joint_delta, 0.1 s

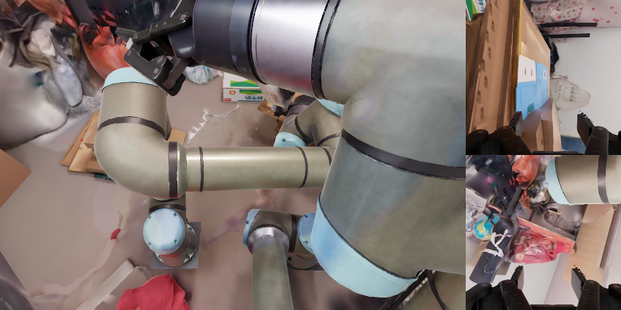R joints 83 -136 72 -84 -34 -48, 85 127 1027, 57 76 -30, -81 46 -35, 60. L joints 7 -87 96 22 33 -118, 412 -221 580, 89 -37 -27, 26 -7 96, 66. Camera -181 31 1202, 49 -1 -87, 1 -100 1

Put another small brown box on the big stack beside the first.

R500500500500500500501 L524397597480517531493
